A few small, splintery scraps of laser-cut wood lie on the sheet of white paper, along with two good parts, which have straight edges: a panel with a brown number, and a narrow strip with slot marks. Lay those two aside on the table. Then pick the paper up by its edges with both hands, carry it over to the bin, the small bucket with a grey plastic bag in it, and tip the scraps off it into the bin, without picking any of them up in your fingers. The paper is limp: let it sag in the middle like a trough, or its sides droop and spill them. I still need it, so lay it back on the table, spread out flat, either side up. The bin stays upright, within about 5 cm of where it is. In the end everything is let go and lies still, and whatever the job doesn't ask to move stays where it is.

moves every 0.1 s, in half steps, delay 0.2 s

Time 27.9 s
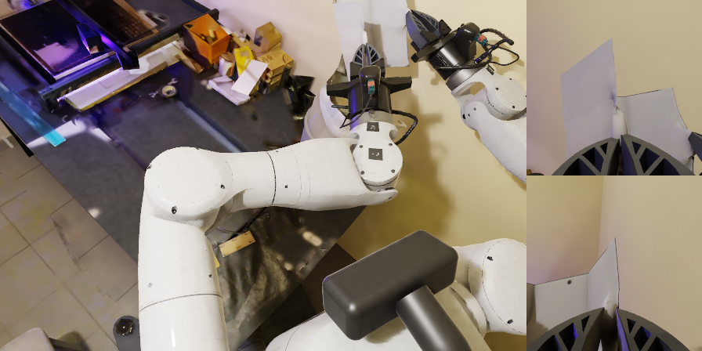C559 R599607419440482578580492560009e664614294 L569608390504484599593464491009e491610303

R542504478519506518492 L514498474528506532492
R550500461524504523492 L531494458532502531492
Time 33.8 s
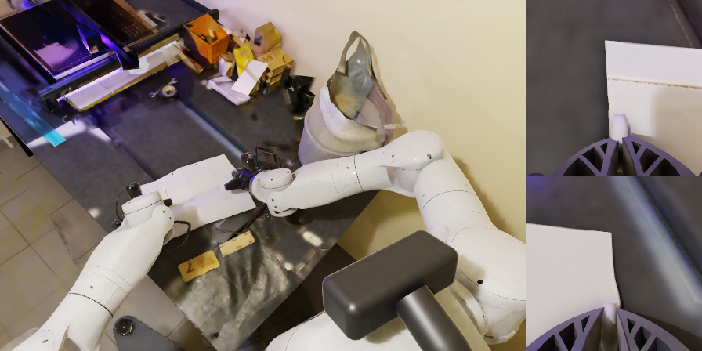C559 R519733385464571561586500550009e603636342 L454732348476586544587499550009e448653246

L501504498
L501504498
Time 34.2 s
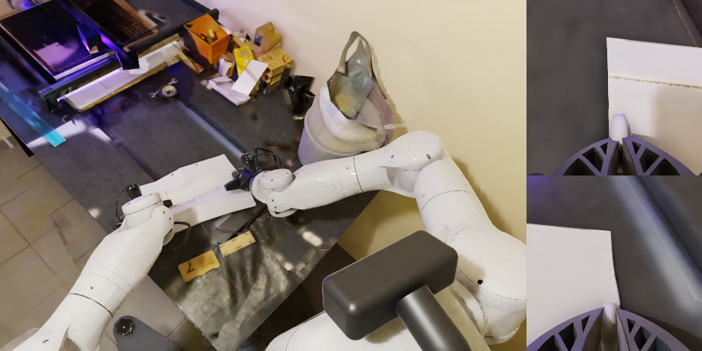C559 R519733385464571561586500550009e603636342 L454733348476586544587499550009e448653246

hold
hold
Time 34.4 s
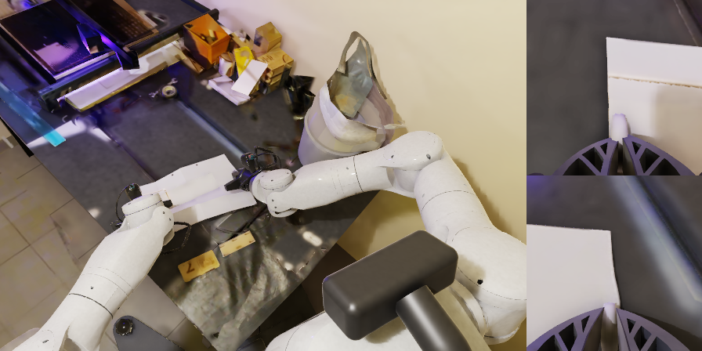C559 R519733385465571561587500550009e603636342 L454733348476587544587499550009e448653246

hold
hold
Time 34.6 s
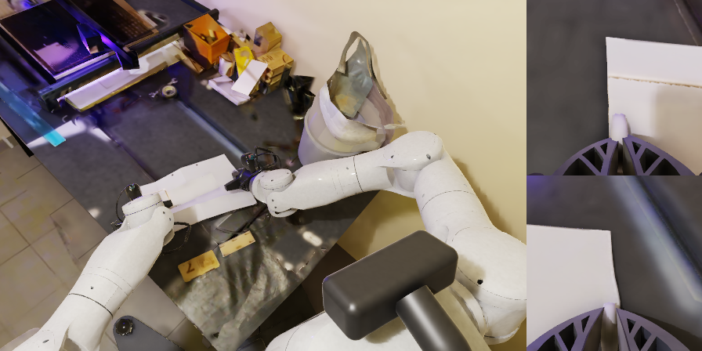C559 R519733385465571561587500550009e603636342 L454733348476587544587499550009e448653246

R500498502500500500534 L500498500500500502534
R500496502500500500534 L500496500500500502534
R500476500500500500526 L500474502500500500525
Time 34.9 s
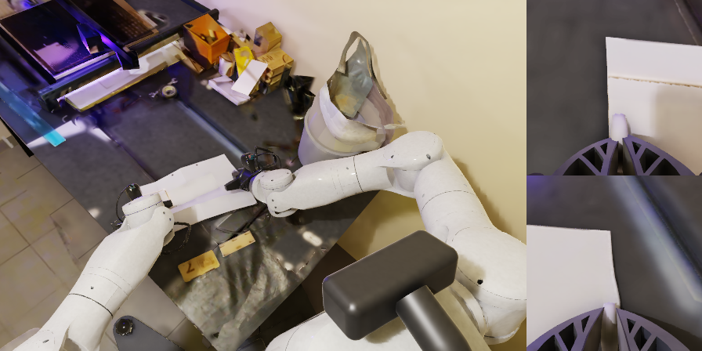C559 R519733385465571561587500550012e603636342 L454733348475587544587499550013e448653246

R498456499500500500507 L501454504500500500506
R496426499 L496420507
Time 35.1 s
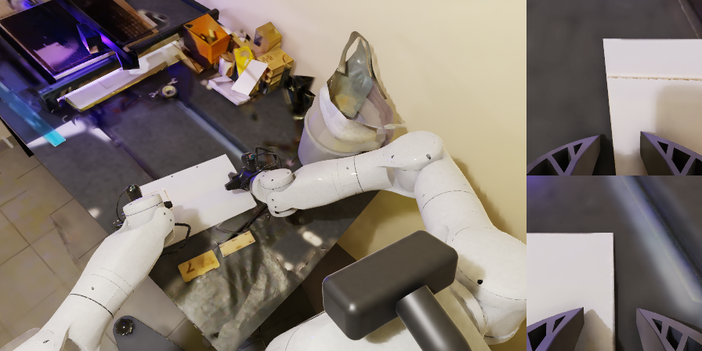C559 R520733385465571561587500550038e604636342 L454733347475587543587500550038e448653246

R496406499 L496400507
R494406501 L495400512
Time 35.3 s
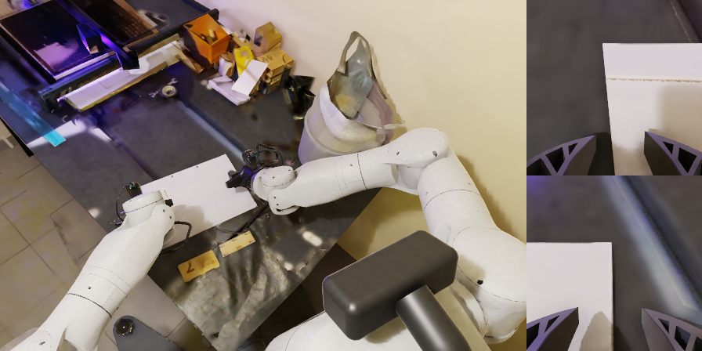C559 R520728385465571561587499550041e605633343 L455728347475587542587501550041e447652246

R496420501 L496414509e492490494
R498454499 L498450507e499500494
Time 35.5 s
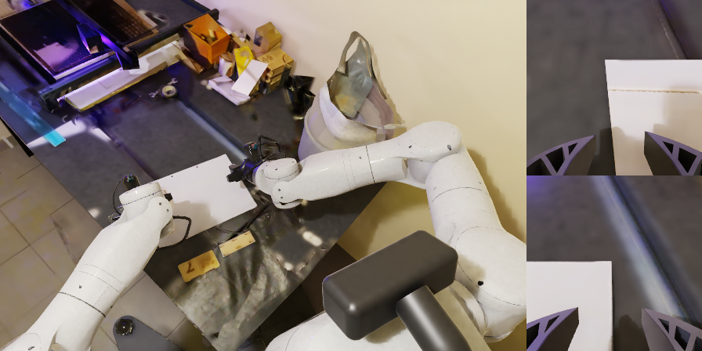C559 R520719385465571561587500550041e608629344 L455719347475587542587501550041e445650245

R496482499 L501482504
hold
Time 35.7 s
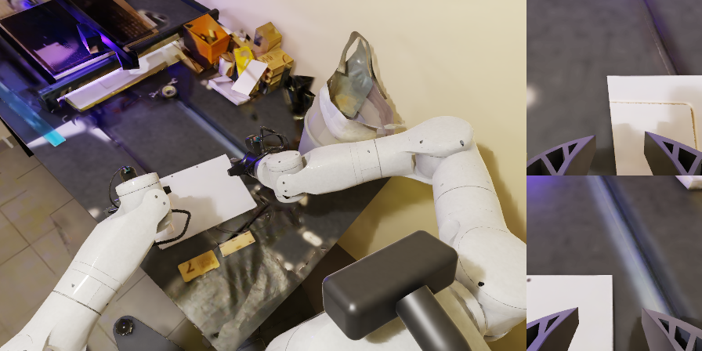C559 R520712385465571561587500550041e610626344 L454712348475587543587501550041e445649245

L500496502
L499496502
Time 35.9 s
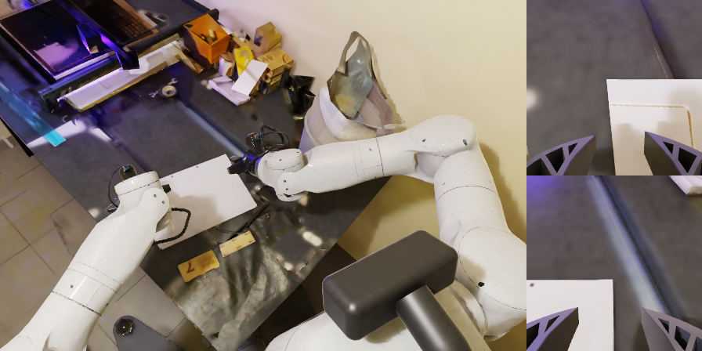C559 R520711386465571561587500550041e611625344 L454711348475587543587500550041e445649245

hold
hold
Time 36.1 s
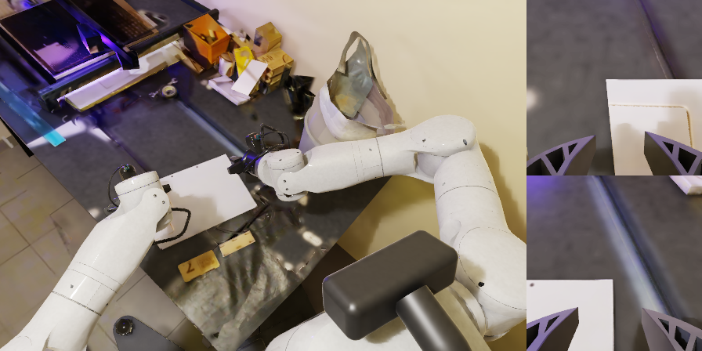C559 R520711385465571561587500550041e611625344 L454711348475587543587500550041e445649245

hold
hold
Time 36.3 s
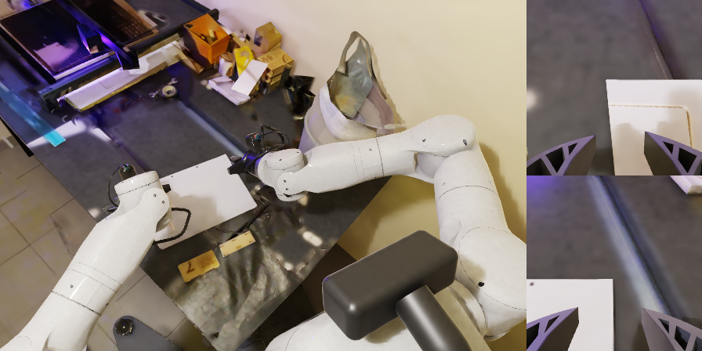C559 R520711385465571561587500550041e611625344 L454711348475587543587500550041e445649245

hold
hold
